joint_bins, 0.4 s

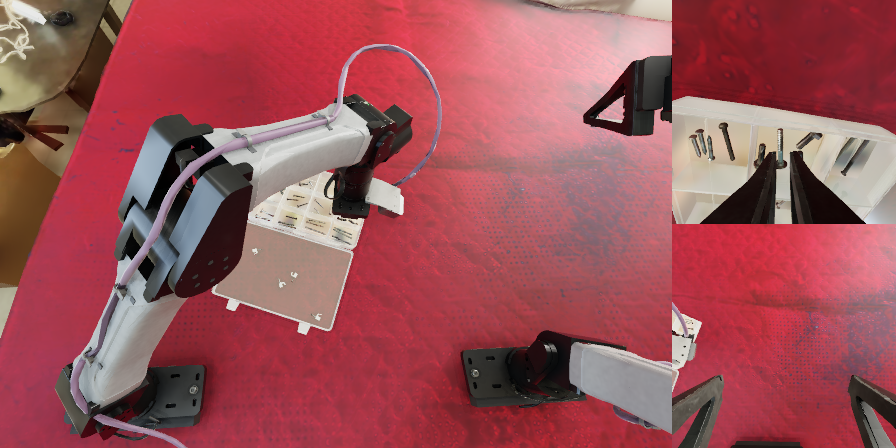R joints -12 75 91 -78 -6 -12, 279 -351 319, 48 0 -88, 2 -100 1, 90. L joints -49 141 116 -66 0 51, 311 -42 26, -1 1 -100, -99 17 1, 9. Camera 50 12 562, 40 -4 -92, -5 -100 2

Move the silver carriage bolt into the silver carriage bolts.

128 128 128 128 128 128 255 128 130 124 134 128 128 25
